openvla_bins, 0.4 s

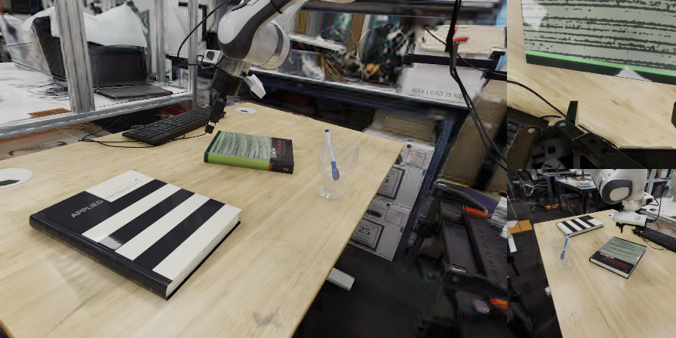R -128 -120 861, -39 83 40, 5 46 -89, 87. Camera 346, 11 -90 -43

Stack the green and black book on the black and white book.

122 125 132 125 141 134 254
